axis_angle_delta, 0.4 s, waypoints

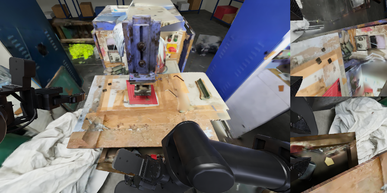R 200 90 -49, 14 49 -86, 96 -27 0, 49. L 478 350 116, 78 -18 -60, -23 -97 -2, 105. Camera 151 30 482, 63 0 -78, 0 -100 0

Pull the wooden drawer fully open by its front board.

right position: -0.2 3.0 -3.5; rotation: -0.12 0.00 0.99 7.6; gripper: 4.8
